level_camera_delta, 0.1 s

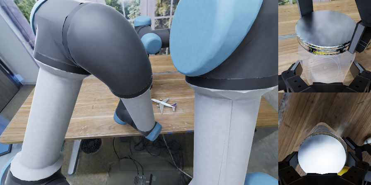R 13 487 624, 0 100 1, 53 1 -85, 85. L 9 551 597, 17 57 80, 98 -1 -20, 83. Camera 616, 0 72 69, 100 1 0

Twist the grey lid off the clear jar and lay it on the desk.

R499499499500501500475 L500500500500500500477
